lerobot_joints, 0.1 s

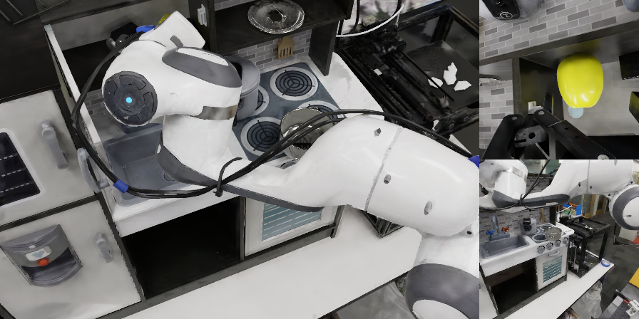R joints 30 31 5 -61 -62 119 80, 783 321 792, 82 -36 -46, 44 90 8, 79. Camera 58 501 1399, 55 -25 -80, -41 -91 0
{"j1.pos": 30.2, "j2.pos": 31.5, "j3.pos": 4.9, "j4.pos": -60.8, "j5.pos": -61.7, "j6.pos": 118.8, "j7.pos": 79.8, "grip.pos": 90}

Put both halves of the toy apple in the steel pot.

{"j1.pos": 28.6, "j2.pos": 35.1, "j3.pos": 4.5, "j4.pos": -57.0, "j5.pos": -61.2, "j6.pos": 120.6, "j7.pos": 78.7, "grip.pos": 90}
